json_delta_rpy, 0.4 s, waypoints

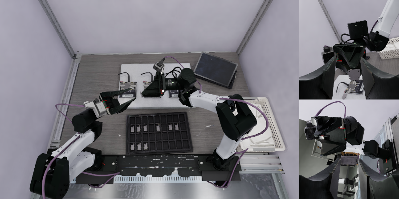R 251 55 291, -10 99 11, 30 14 -94, 28. L 207 107 349, 23 -85 47, -81 -43 -39, 41. Camera -168 15 963, 50 2 -87, 0 -100 -2

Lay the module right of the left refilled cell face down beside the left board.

{"right": {"position": {"x": -15.3, "y": 4.6, "z": 65.9}, "rotation": {"roll": 6.3, "pitch": -0.3, "yaw": 6.1}, "grip": 0.19}, "left": {"position": {"x": 0.8, "y": -0.1, "z": -0.8}, "rotation": {"roll": 0.1, "pitch": 0.4, "yaw": 0.1}, "grip": 0.46}}
